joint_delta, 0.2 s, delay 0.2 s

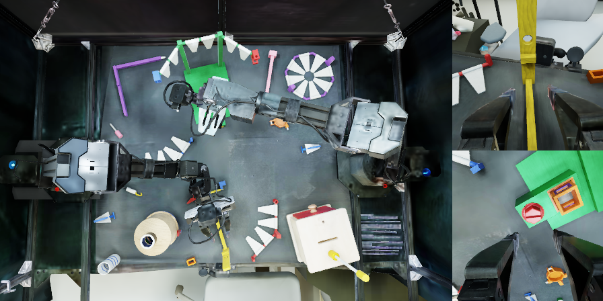R joints -18 33 -24 0 80 -1, 151 14 105, 0 0 -100, 96 -27 0, 39. L joints -1 39 18 85 -66 -35, -211 9 41, -92 -28 -28, -28 96 -1, 37. Camera -20 6 857, 9 -2 -100, -1 -100 2

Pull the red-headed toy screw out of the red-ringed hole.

R500500500500500500499 L500493500499500497499
